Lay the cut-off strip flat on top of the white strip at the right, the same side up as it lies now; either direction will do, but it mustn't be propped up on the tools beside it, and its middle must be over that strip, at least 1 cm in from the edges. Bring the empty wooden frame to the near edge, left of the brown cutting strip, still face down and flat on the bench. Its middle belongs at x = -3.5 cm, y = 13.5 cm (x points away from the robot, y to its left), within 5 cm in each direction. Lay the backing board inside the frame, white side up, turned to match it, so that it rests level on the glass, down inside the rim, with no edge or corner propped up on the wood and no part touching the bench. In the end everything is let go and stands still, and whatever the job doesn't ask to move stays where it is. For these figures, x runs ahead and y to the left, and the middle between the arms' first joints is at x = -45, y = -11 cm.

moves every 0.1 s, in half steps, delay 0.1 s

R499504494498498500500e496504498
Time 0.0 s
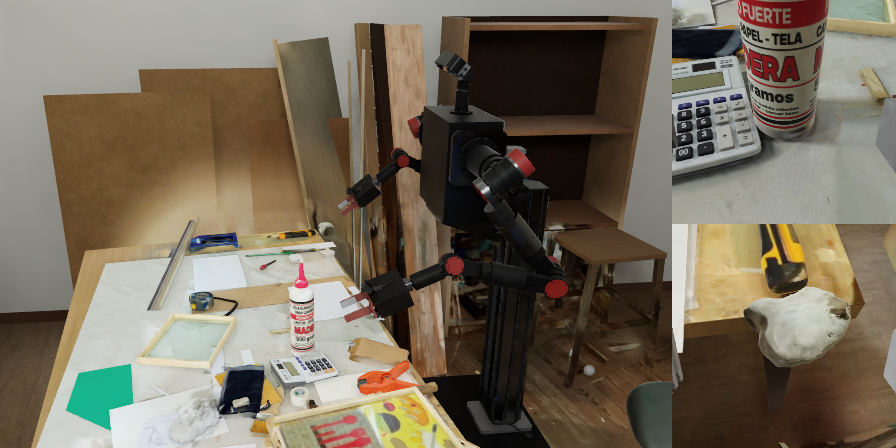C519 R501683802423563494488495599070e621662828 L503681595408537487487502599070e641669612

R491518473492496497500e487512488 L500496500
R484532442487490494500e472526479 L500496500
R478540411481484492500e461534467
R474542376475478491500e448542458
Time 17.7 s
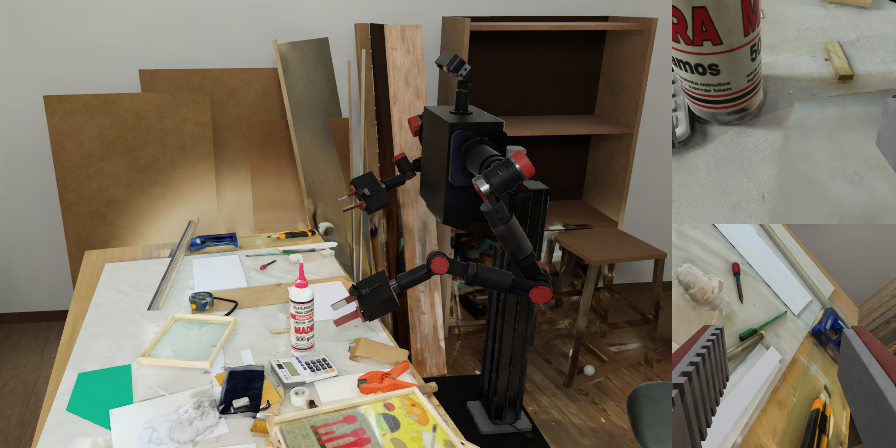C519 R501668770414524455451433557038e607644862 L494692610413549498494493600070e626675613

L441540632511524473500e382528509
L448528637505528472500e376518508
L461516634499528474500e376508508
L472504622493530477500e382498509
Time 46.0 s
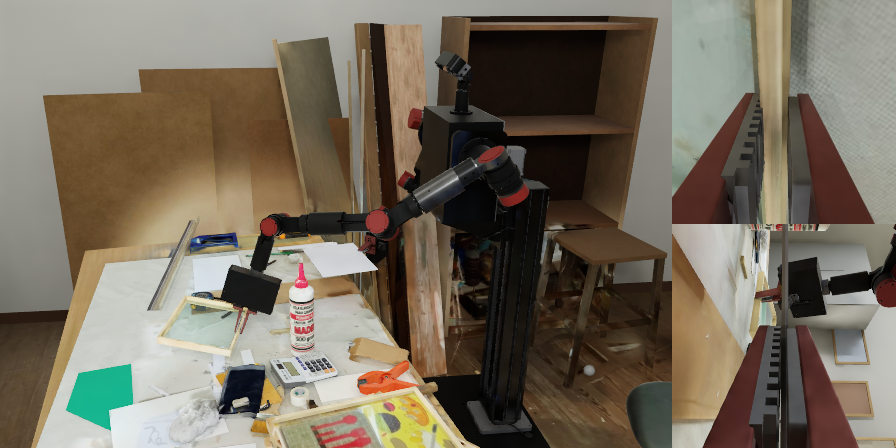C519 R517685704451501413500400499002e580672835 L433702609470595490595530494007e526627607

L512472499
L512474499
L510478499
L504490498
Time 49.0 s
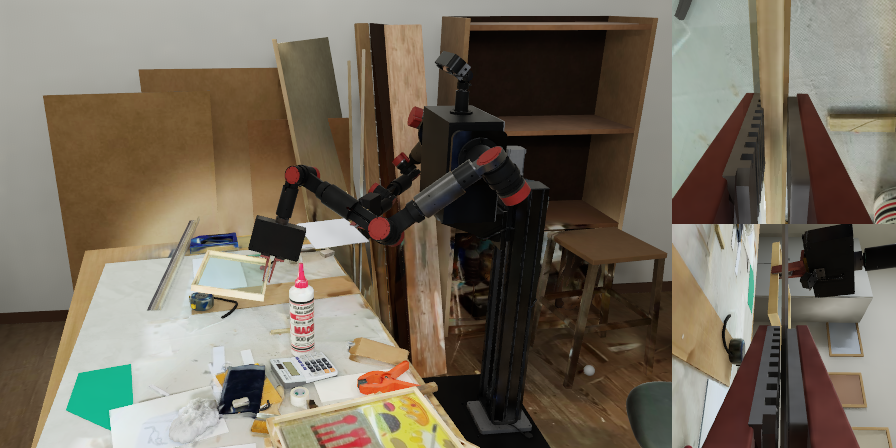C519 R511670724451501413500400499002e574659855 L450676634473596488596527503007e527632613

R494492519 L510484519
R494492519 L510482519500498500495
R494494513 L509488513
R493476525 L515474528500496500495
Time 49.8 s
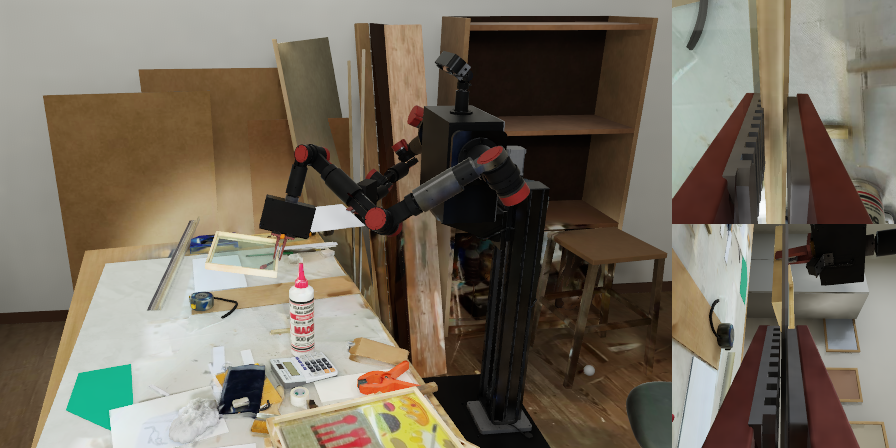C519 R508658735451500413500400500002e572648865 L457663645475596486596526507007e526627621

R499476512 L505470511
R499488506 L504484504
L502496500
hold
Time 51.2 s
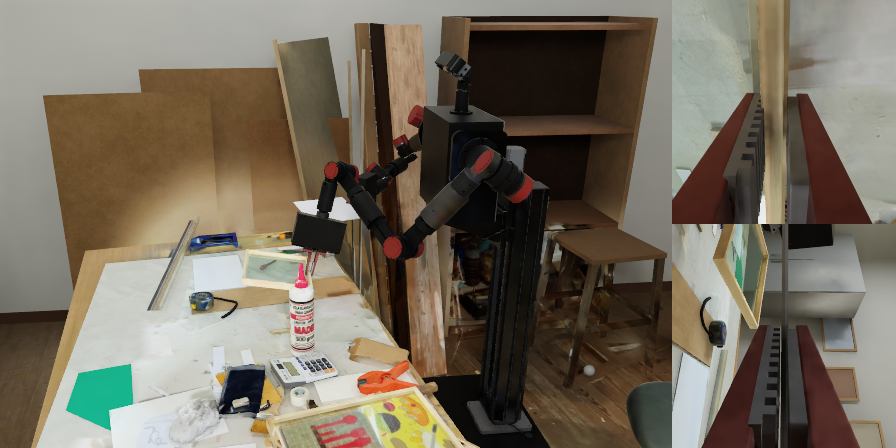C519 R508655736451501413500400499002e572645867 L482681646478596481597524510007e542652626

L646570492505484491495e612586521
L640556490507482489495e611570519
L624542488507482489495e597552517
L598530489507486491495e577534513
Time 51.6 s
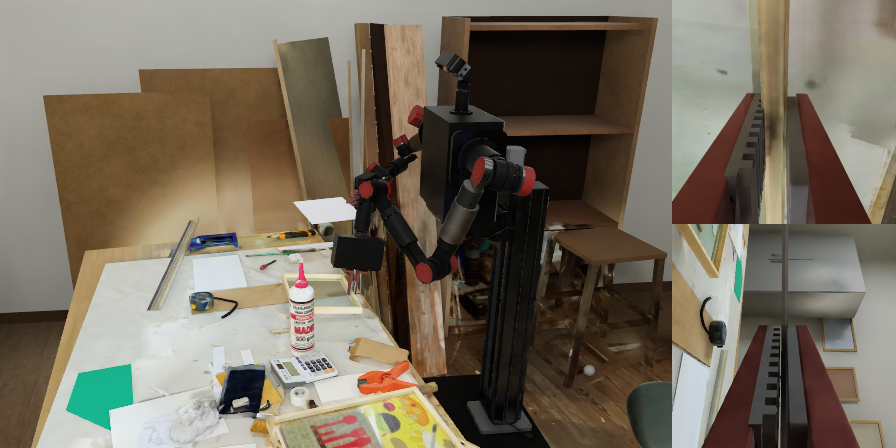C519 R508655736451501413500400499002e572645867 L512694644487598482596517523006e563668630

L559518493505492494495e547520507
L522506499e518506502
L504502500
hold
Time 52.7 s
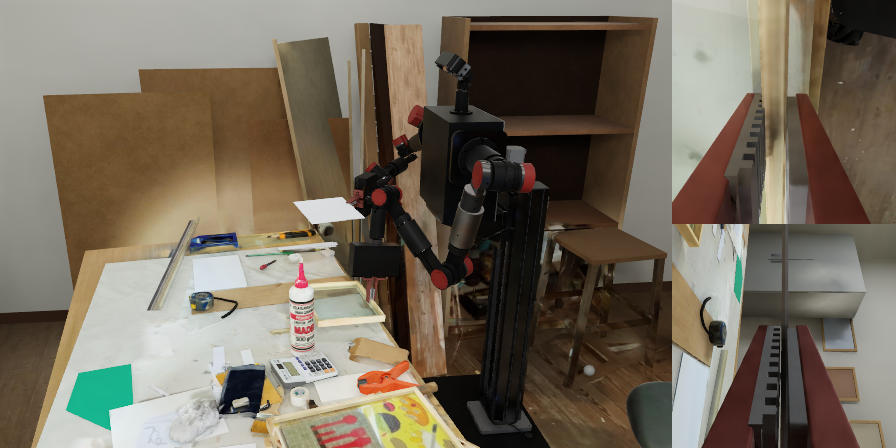C519 R508655736451501413500400499002e572645867 L523698643492599485595512528006e573673631

L500506496500502498495
L500506496500502496495
L500508496
L500508496502500498495
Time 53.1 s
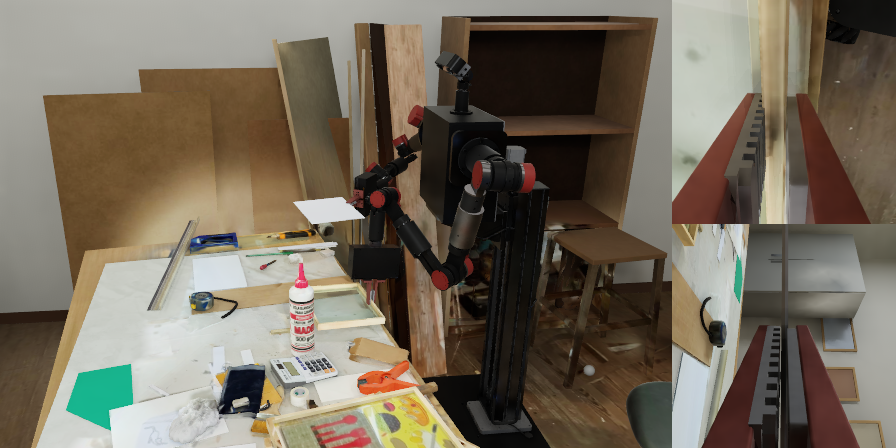C519 R508655736451501413500400499002e572645867 L523700642494599485596510528006e573673631

L500504498
L500504498500500498495e505500511
L500508498e507500509
L502510498500500498495
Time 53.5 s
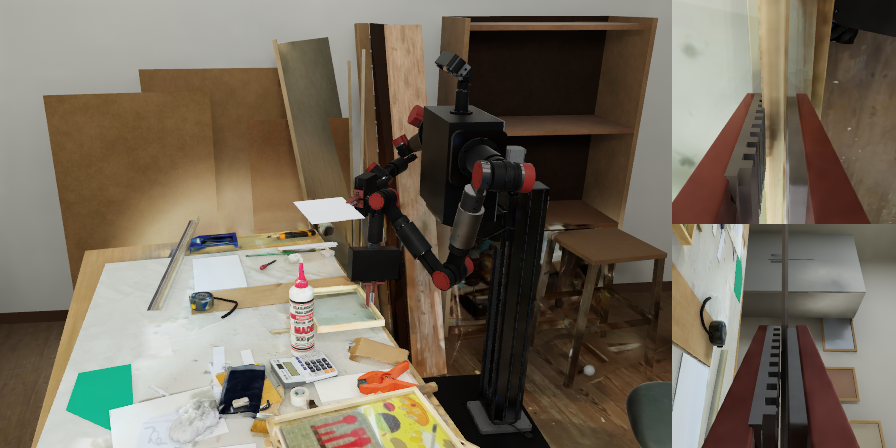C519 R508655736451501413500400499002e572645867 L523701642495599486596509528006e574673631

L502508496500500496495
L500504498
L500504498
L500508498
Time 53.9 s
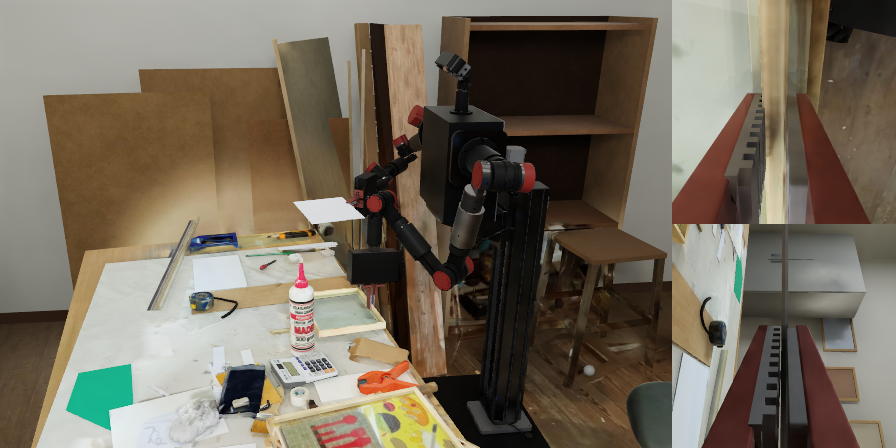C519 R508655736451501413500400499002e572645867 L523702641497599486596507528006e574673631

L498508500
L500508500
L500506498
L500506498
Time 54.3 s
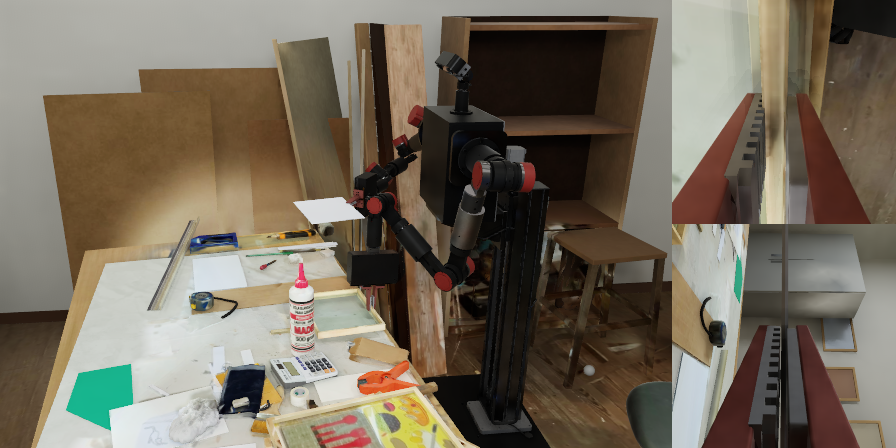C519 R508655736451501413500400499002e572645867 L523704641497599486596507528006e575674631

L500508500
L500506500
L500504498
L500504498
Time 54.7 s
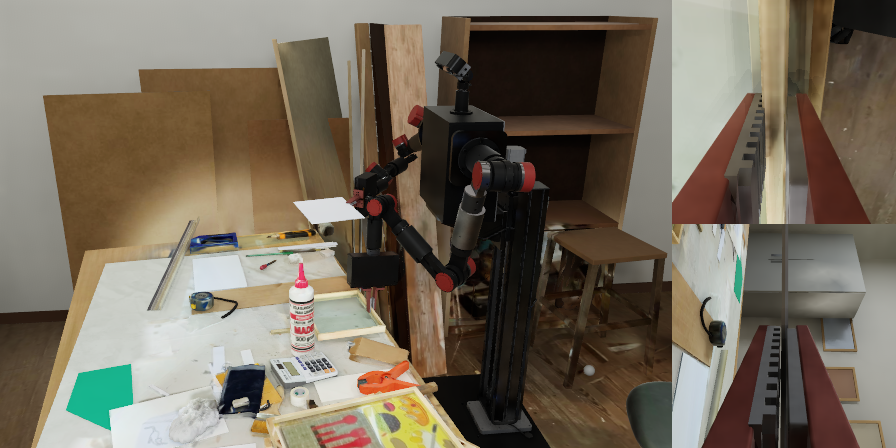C519 R508655736451501413500400499002e572645867 L523705641497599486596507528006e576674631

L500504500
L500506500
L500506500
L500506500
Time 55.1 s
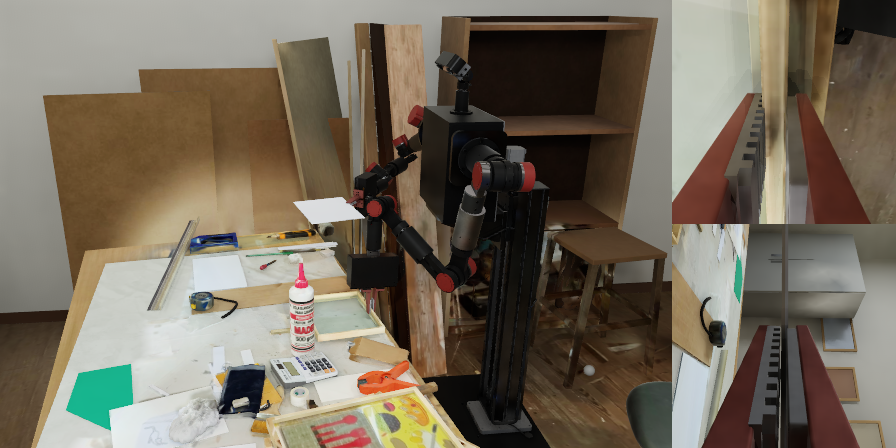C519 R508655736451501413500400499002e572645867 L523706641497599486596507528006e576674630

L500506500
L500504498
L500500500
hold
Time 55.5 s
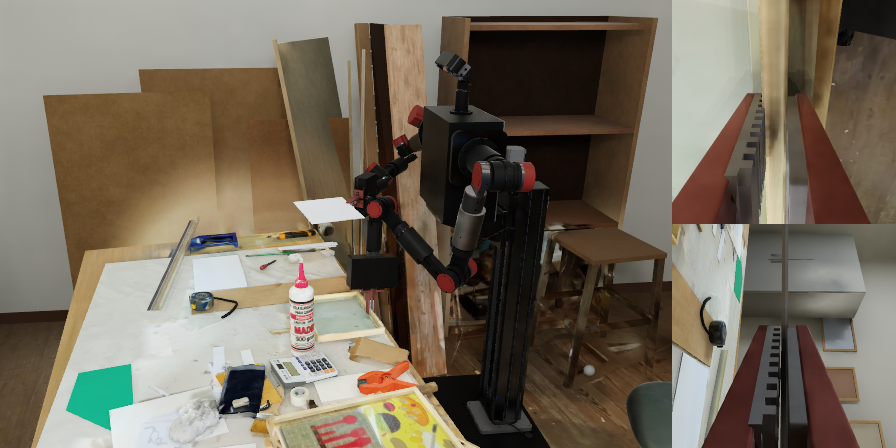C519 R508655736451501413500400499002e572645867 L523706641497599487596507528006e577674630

L500500498
L502498498
L502496500
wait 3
L500498500500500500515
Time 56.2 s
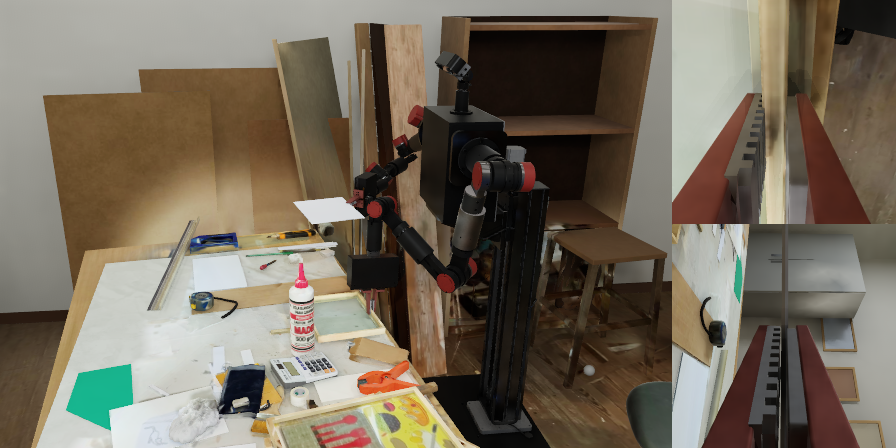C519 R508655736451501413500400499002e572645867 L523706641497599486596507528006e576674630

L500498500500500500515
L501470494497496506513
L503444490495490511500
L502460484495490509506
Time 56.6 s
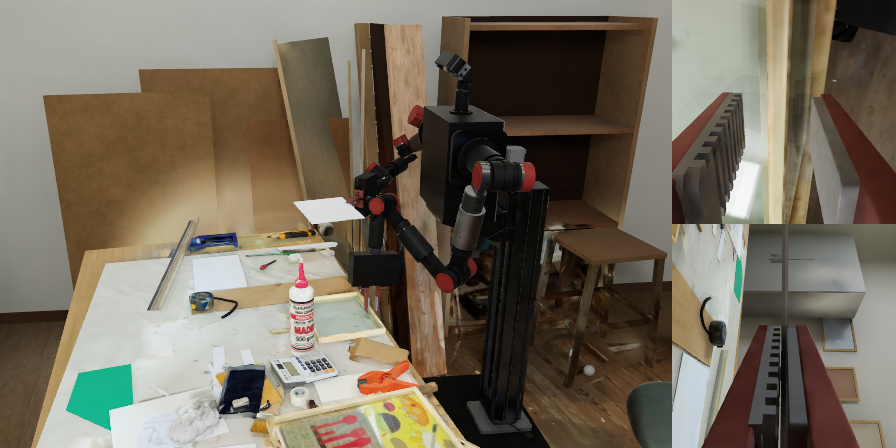C519 R508655736451501413500400499002e572645867 L523700640493598484594512532024e576674630

L503484476495494506500
L503490474495494506500
L503490474497494506500
L503490474497494506500
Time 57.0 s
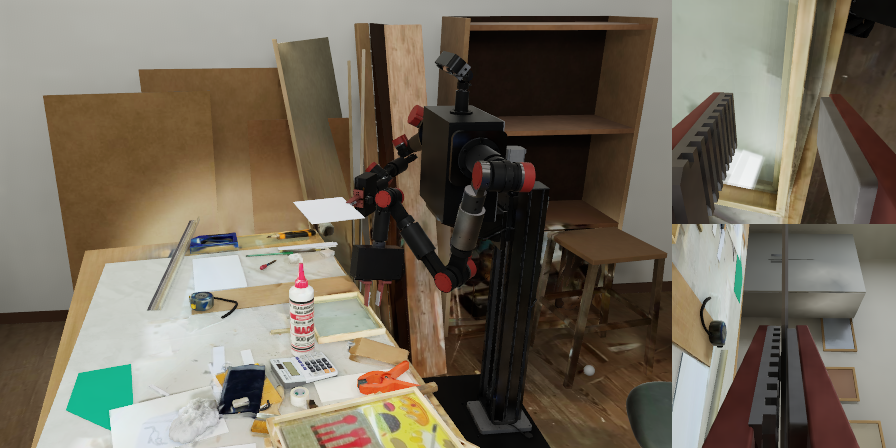C519 R508655736451501413500400499002e572645867 L524697635490598481592516535028e575674629

L503492474497494506500e510504497
L503492474497494506500e512504499
L502492480497494506500
L502492478497494506500
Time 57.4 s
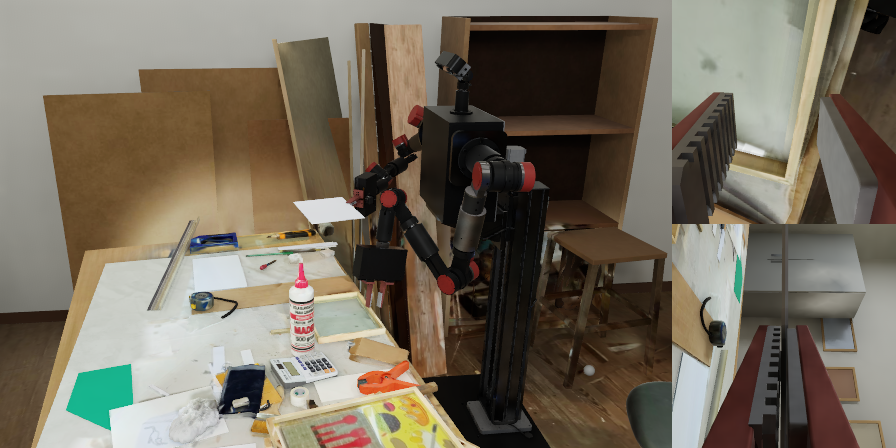C519 R508655736451501413500400499002e572645867 L524695630486597478590521539028e577675628

L503492474497494506500
L503492474495494506500
L503492474495494506500
L501492474497494506500
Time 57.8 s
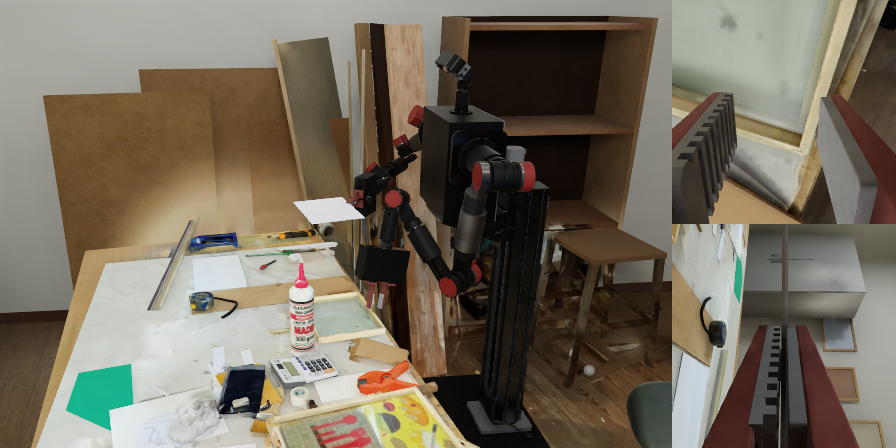C519 R508655736451501413500400499002e572645867 L525693624483595475586527543028e578676625

L503492474497494506500e512502503
L503492474497496506500e513504506
L503494476498496504500
L503492476497494506507
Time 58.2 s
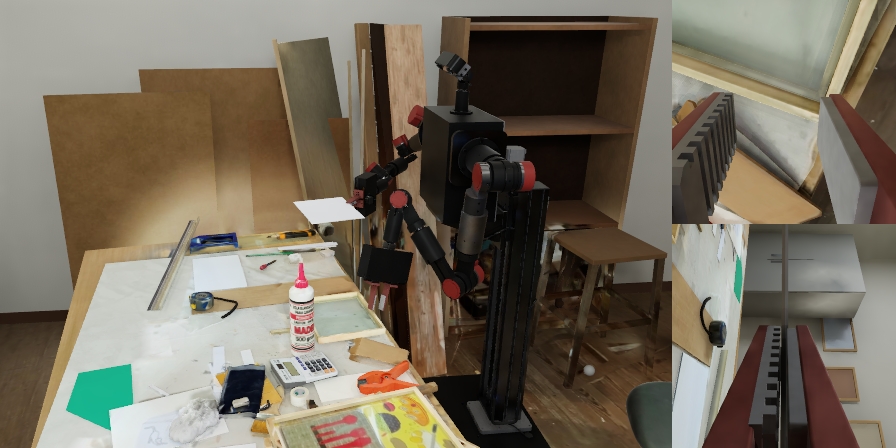C519 R508655736451501413500400499002e572645867 L525692618480594472584531545028e580676624

L503492474497494506507
L503492474497494506500
L503492474495494506500e512502503
L503492474495494506500e513502508
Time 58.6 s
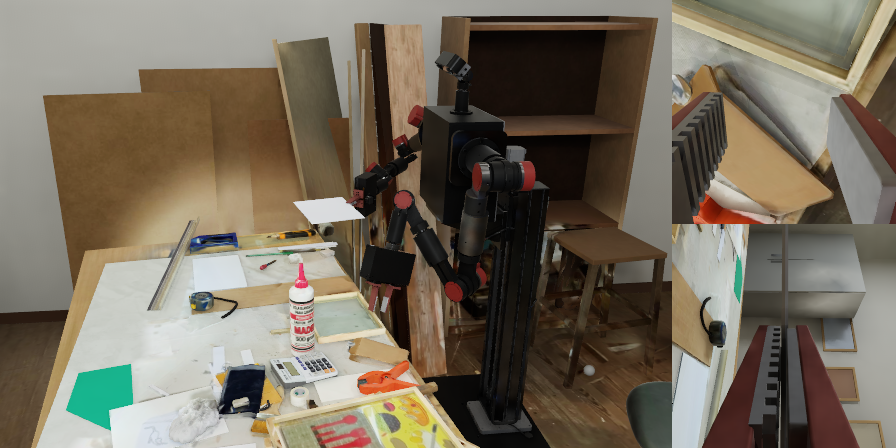C519 R508655736451501413500400499002e572645867 L526690612477592468580536548035e581677621

L503492474497494506500
L503492474497494506500
L503492476497494506500
L503494476497496506500
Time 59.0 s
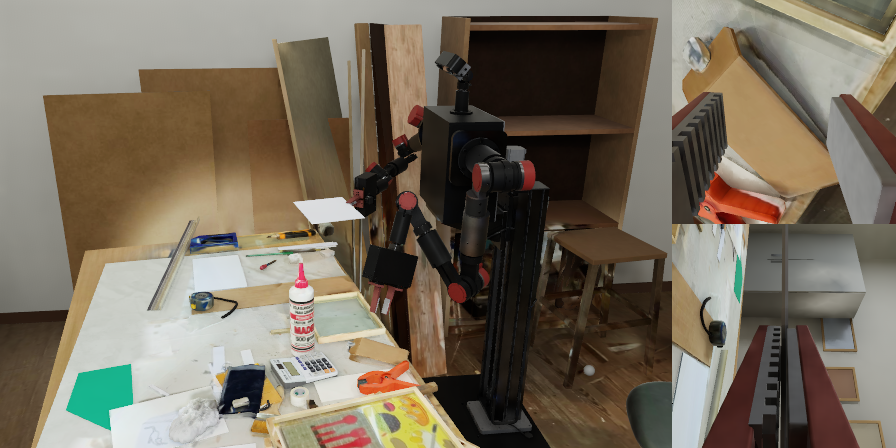C519 R508655736451501413500400499002e572645867 L526688607475590465576541550035e583677621

L503492474497496506500e511502505
L503492474498494504500e511502511
L502494478498494504500
L502494480497496506500
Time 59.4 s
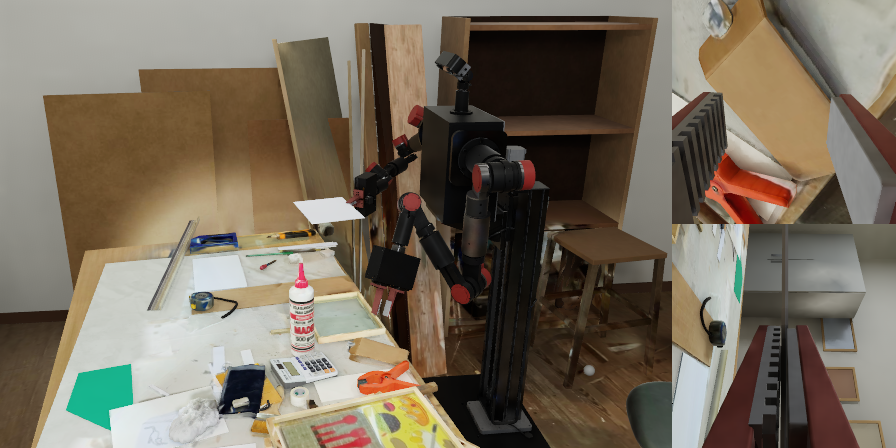C519 R508655736451501413500400499002e572645867 L527687602473589463573544552035e585678620

L502494482498496504500
L502496484498496504500
L502496486e509500511
L501496488500496502500e506500515
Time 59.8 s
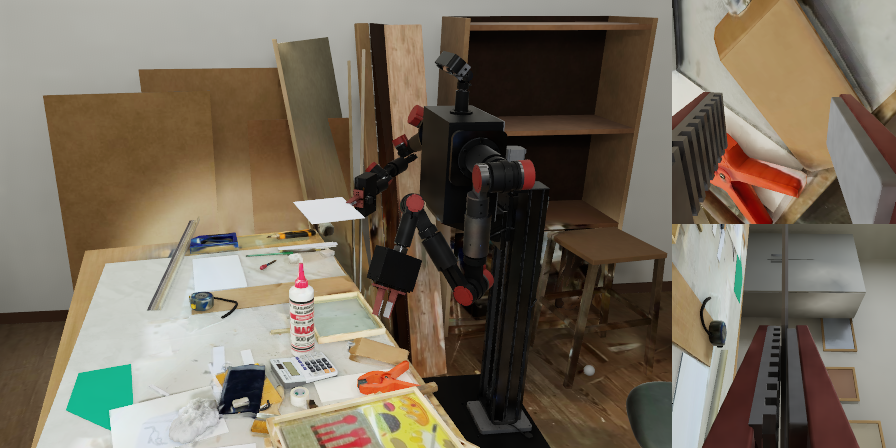C519 R508655736451501413500400499002e572645867 L527685598471587460570548553035e586678619

L501496490
L501496490498498502500
L501496490498498504505
L501498492500498504505
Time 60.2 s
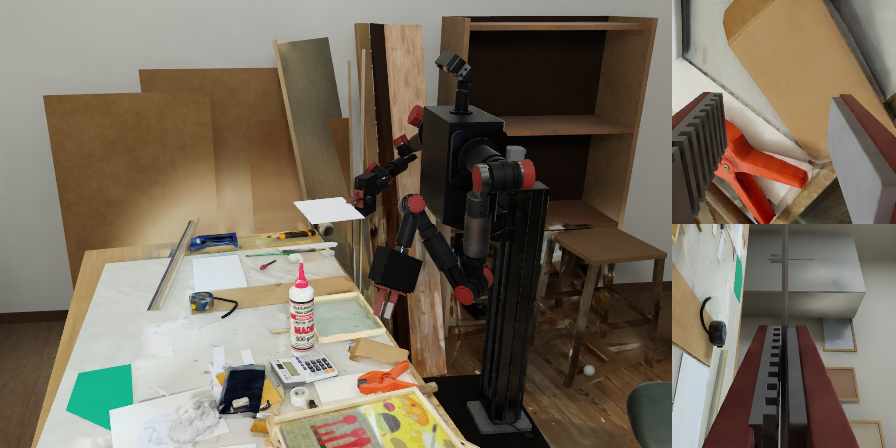C519 R508655736451501413500400499002e572645867 L527685596471586459568549554037e587678620

L501498492
L501498492500498500500e503500512
L501498492498498502500e504500515
L501498494
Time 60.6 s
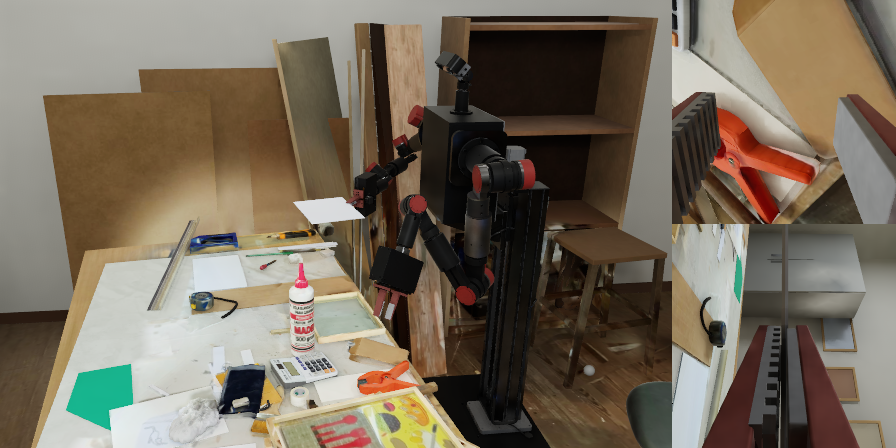C519 R508655736451501413500400499002e572645867 L527684594469585458566551555040e588678620

L501498492500498502500
L501498492
L501498492500498502500
L501496492
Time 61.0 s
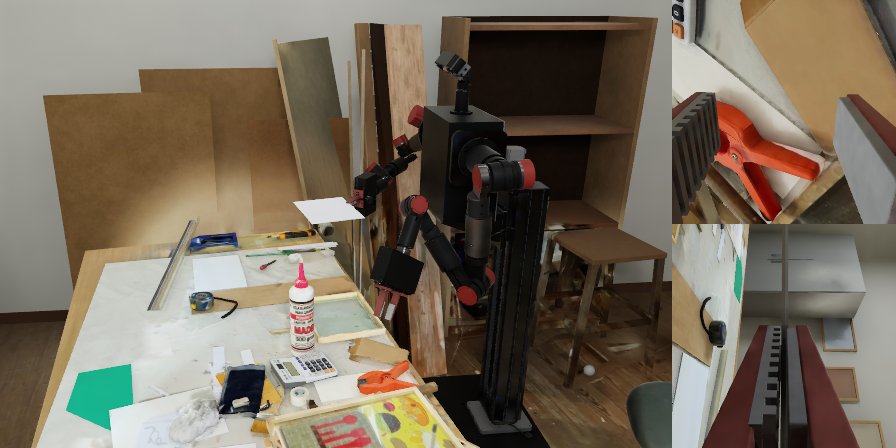C519 R508655736451501413500400499002e572645867 L528684592469585457565552555040e589678620

L501496492498498502500
L501498494
hold
hold
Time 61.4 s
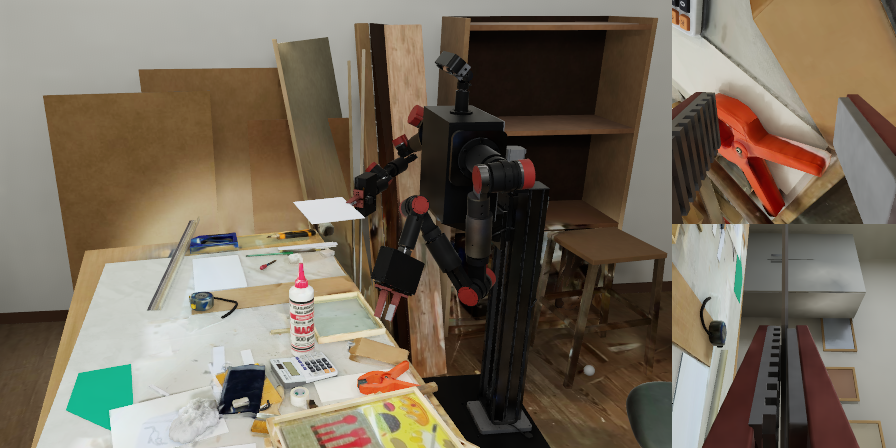C519 R508655736451501413500400499002e571646866 L528683591469584456564553555040e589678619

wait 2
R496504498e498504496
R489512489e494518485
R481524474500504500499e489536471
R472536461500506500499e489554452
R470546444498506498499e485562438
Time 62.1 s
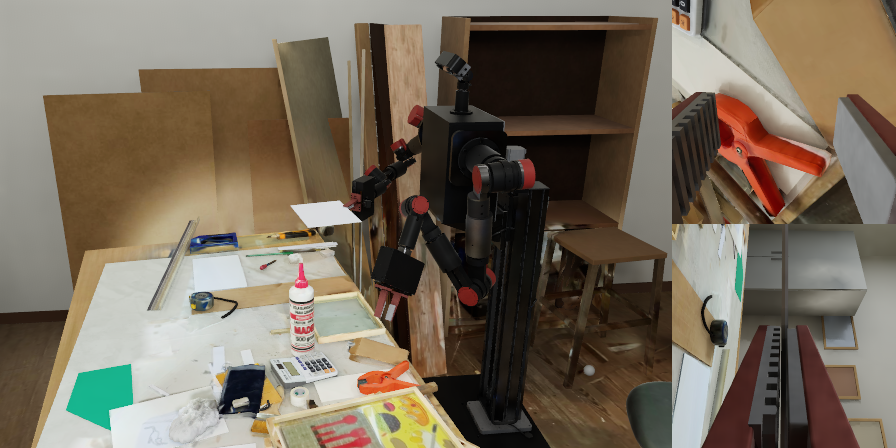C519 R504660731449500414500400500002e570653860 L528683591469584456564553555040e589678619

R472554428500506496499e485570422
R478562413501506494498e486570408
R485564398501506492498e492570394
R497564385503504492498e495564383
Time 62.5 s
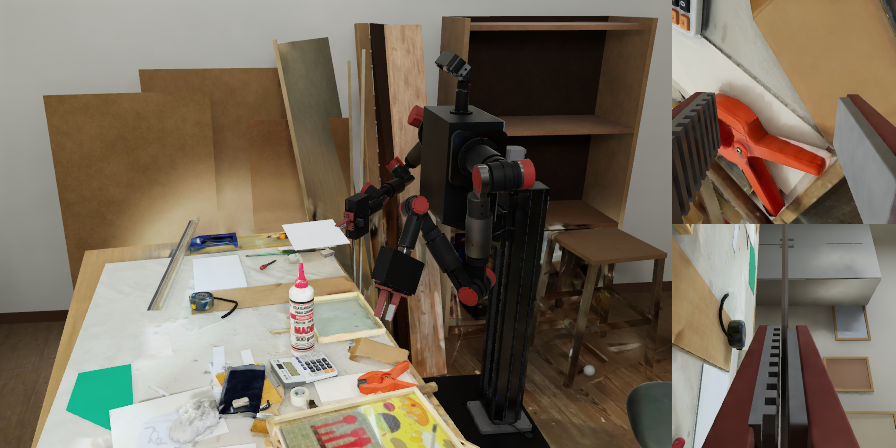C519 R498674714444504417496400498002e568667841 L528683591469584456564553555040e589678619

R510560372505502493499e502556375
R524554364505500493499e509546368
R536544361505498493499e517534367
R546530362507496493499e521522372
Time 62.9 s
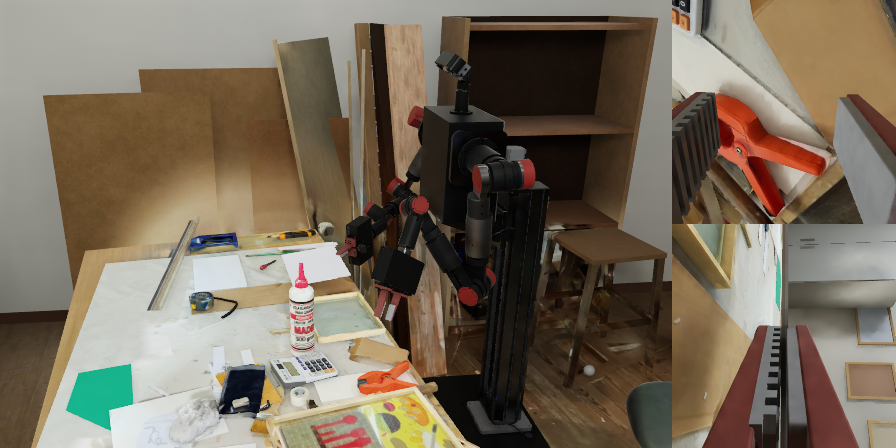C519 R502686686444511418491401494002e569677815 L528683591469584456564553555040e589678619

R553520367507496495499e524510378
R556510380505496494499e525502390
R554502395504494496499e523494406
R548496415504496498499e521492424
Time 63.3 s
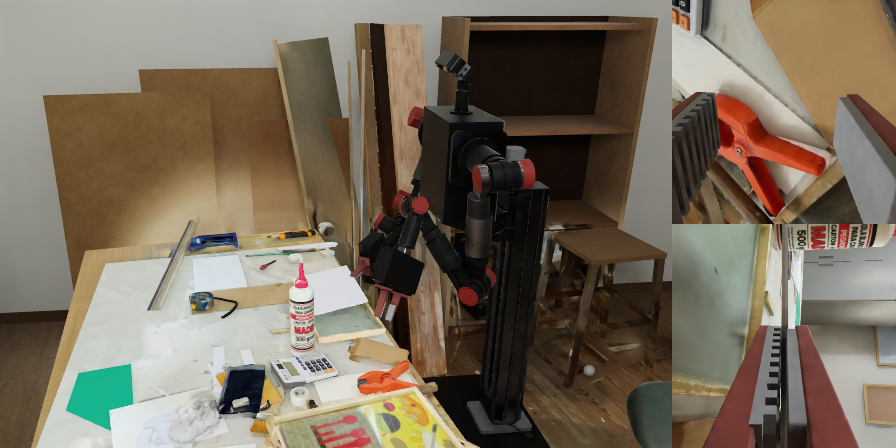C519 R513690660447516417487401489002e574679792 L528683591469584456564553555040e589678619

R537492438504496498499e516492443
R522494464e510494469
R508498487e503498488
hold
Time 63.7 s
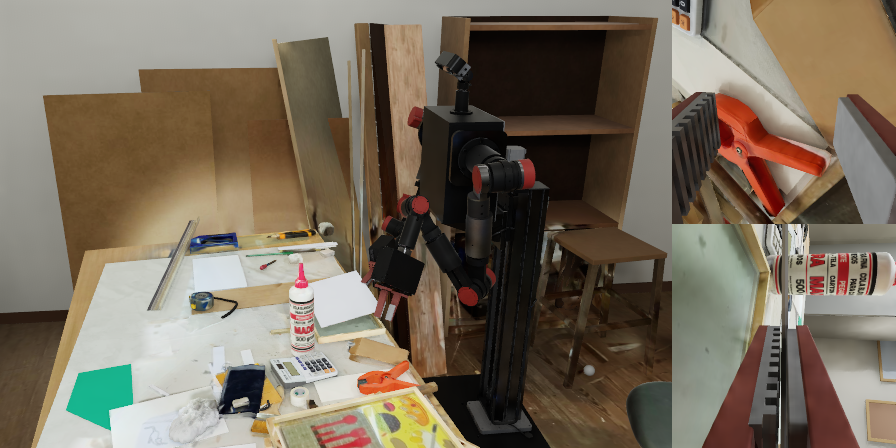C519 R518688651449518416487402486002e576677783 L528683591469584456564553555040e589678619

hold
hold
hold
R502502500
R502504500
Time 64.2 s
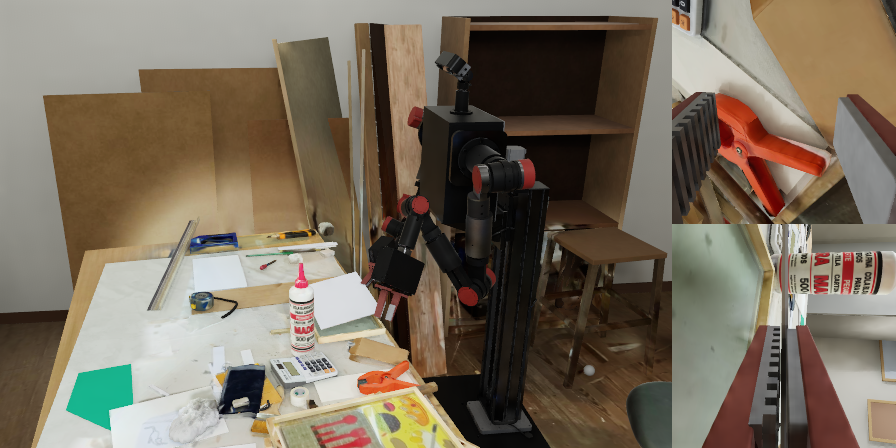C519 R518689651449519416487402486002e576677783 L528683591469584456564553555040e589678619

R502504498
R502506498
R502506498
R502506500500500498499
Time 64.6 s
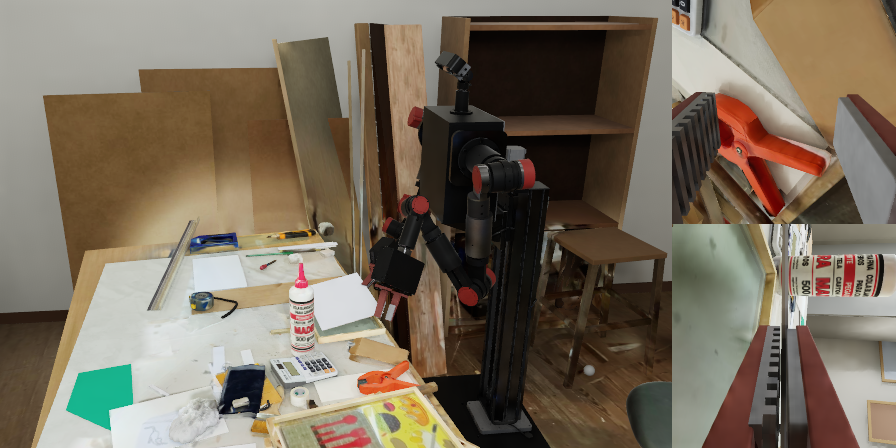C519 R519690651449519416487402486002e577677782 L528683591469584456564553555040e589678619

R502504500
R502504498
R500506500
R500506500
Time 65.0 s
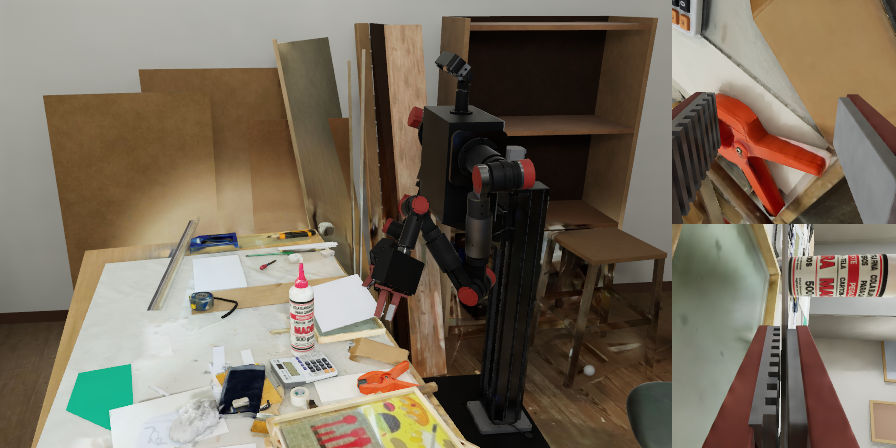C519 R519691651449519416486402486002e577677782 L528683591469584456564553555040e589678619

R502506498
R502506500
R500504500
R500504500
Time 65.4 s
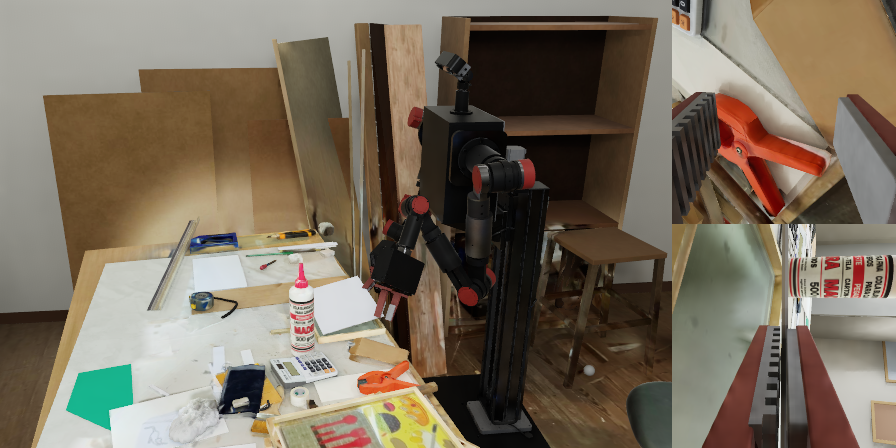C519 R519692651449519416486402486002e578677782 L528683591469584456564553555040e589678619

R500504498
R500506498
R500506498
R500506498
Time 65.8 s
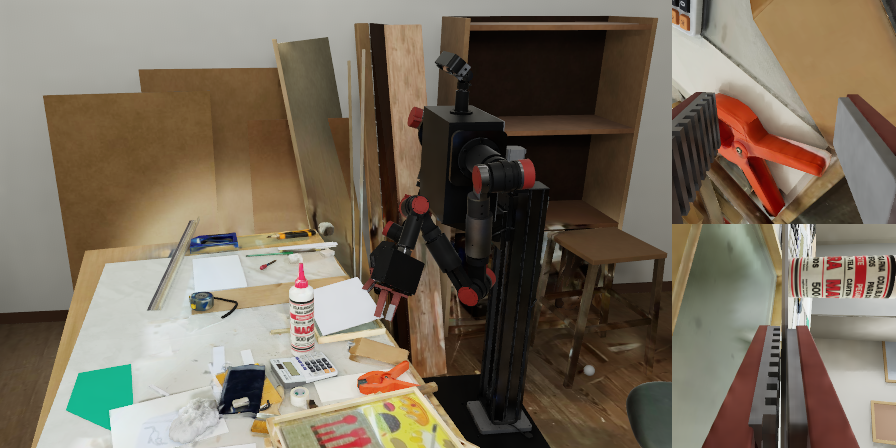C519 R519693650449519416486402486002e578677782 L528683591469584456564553555040e589678619

R500504500
R500504500
R500504498e513498493
R500504498e513498493
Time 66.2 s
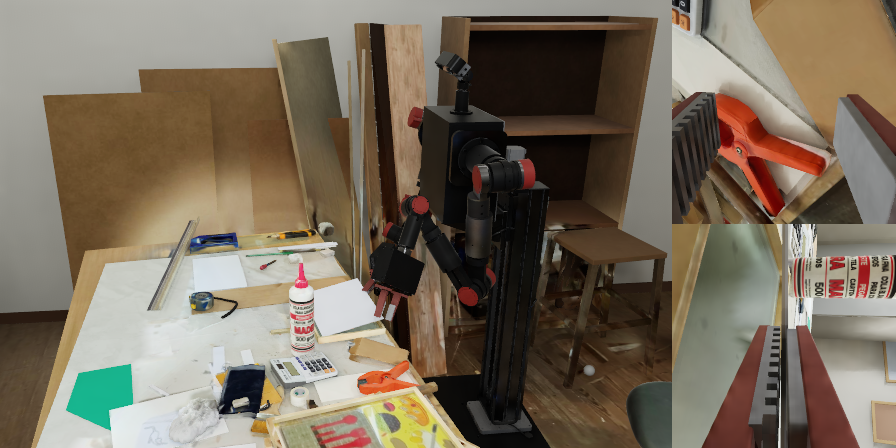C519 R519694650449519416487402486002e579677781 L528683591469584456564553555040e589678619

R500504496496502498499
R500504496
R502504496
R500504496
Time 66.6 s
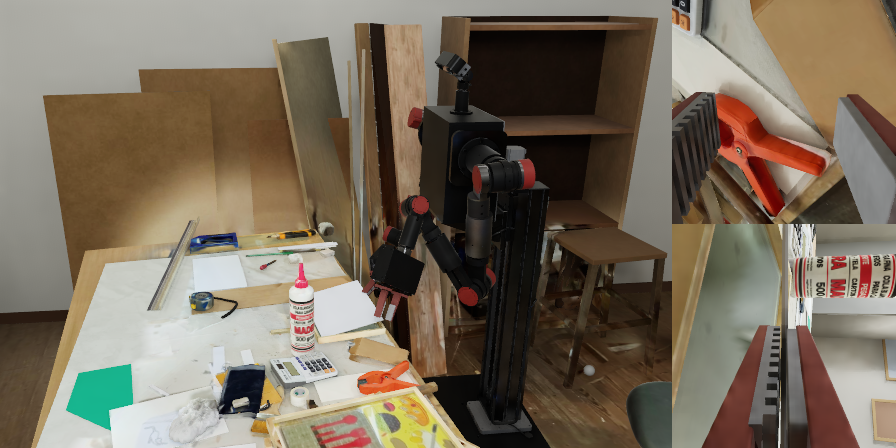C519 R519695649449518416486402487002e581677780 L528683591469584456564553555040e589678619

R500504496498500500499
R500504498
R500504498496500500499
R500506500
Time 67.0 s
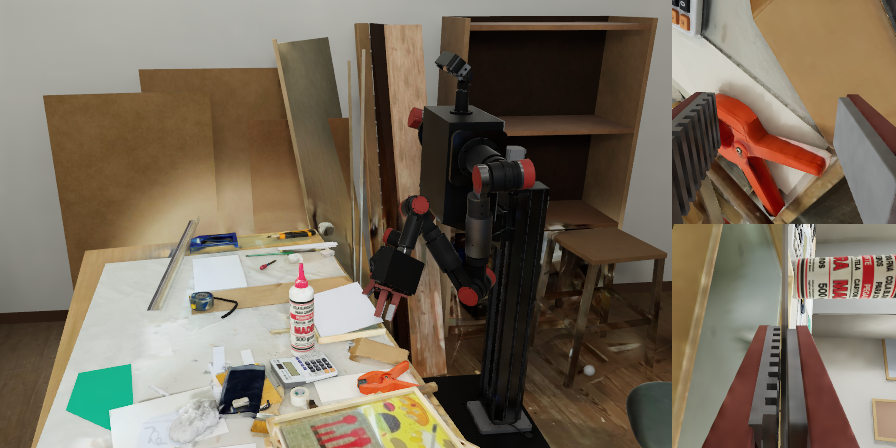C519 R519696649449517416486402489002e582677779 L528683591469584456564553555040e589678619

R500506500496500500499
R500506500
R498504498498500500499
R498504498496502500499
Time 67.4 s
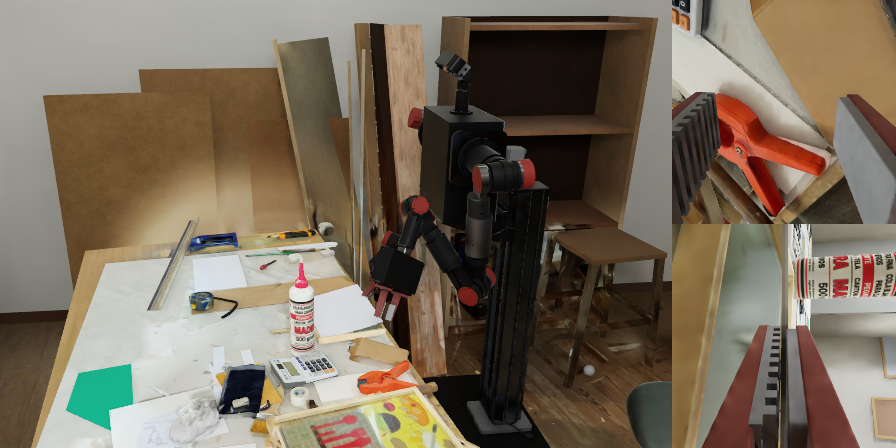C519 R519698649449515415485402491002e582676779 L528683591469584456564553555040e589678619

R498504500
hold
R498504498498500500499
R498504498
